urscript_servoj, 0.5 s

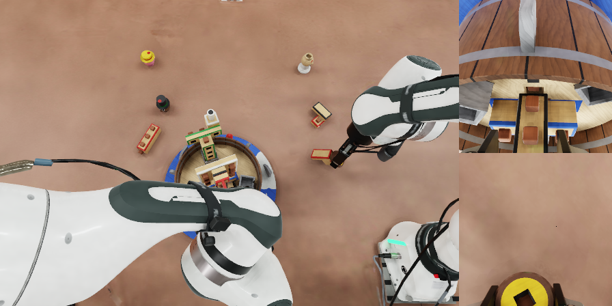R joints -18 -2 47 -160 35 143 132, 251 -329 60, -32 18 -93, -67 65 36, 52. L joints -86 21 -8 -118 47 109 38, 136 19 150, 67 24 -71, -35 93 -2, 55. Camera 0 1 849, 32 1 -95, 1 -100 0
servoj([-0.3114, -0.0358, 0.8279, -2.7875, 0.6066, 2.4920, 2.3101]) # right
rq_move(105) # right
servoj([-1.5029, 0.3611, -0.1389, -2.0550, 0.8244, 1.8975, 0.6546]) # left
rq_move(96) # left

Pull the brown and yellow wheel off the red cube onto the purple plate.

servoj([-0.3114, -0.0496, 0.8281, -2.7875, 0.6141, 2.4786, 2.3055]) # right
rq_move(219) # right
servoj([-1.5213, 0.3574, -0.1523, -2.0198, 0.7961, 1.8323, 0.6744]) # left
rq_move(94) # left
